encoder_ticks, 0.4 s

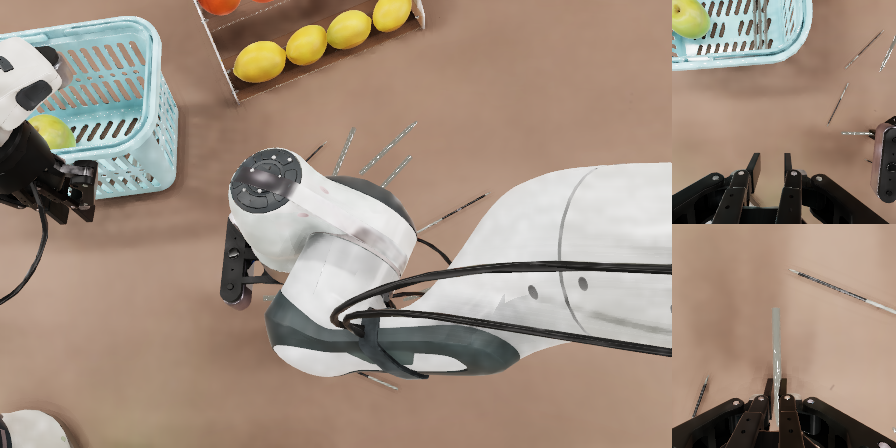R joints 69 49 -1 -83 1 133 -25, 254 143 19, 0 0 -100, 100 7 0, 8. L joints -13 -46 -14 -163 -11 118 -22, 272 398 254, 0 0 -100, 8 -100 0, 30. Camera 7 -2 851, 39 14 -91, 8 -99 -12
2836,2607,2037,1104,2061,3561,1761,8,1896,1530,1892,196,1921,3388,1800,30

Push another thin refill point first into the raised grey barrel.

2801,2384,2027,822,2066,3620,1717,0,1845,1682,1840,245,1911,3495,1818,29
